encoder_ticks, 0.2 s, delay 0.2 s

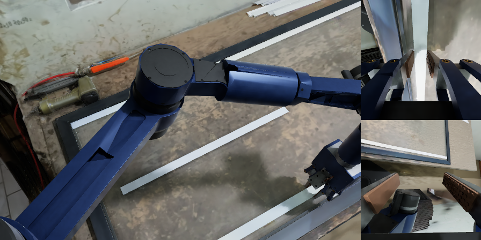R joints -82 78 148 -105 149 -37, 237 -501 324, 55 7 -83, 51 -81 28, 75. L joints -3 103 -55 85 -74 -22, 282 -54 33, 0 0 -100, 86 52 0, 24. Camera 9 241 754, 54 7 -84, 7 -100 -4
1114,2938,3734,853,3741,1632,75,2015,3214,1424,3016,1210,1793,24

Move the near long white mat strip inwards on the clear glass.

1086,2931,3729,876,3716,1649,75,1987,3131,1397,2976,1192,1848,20
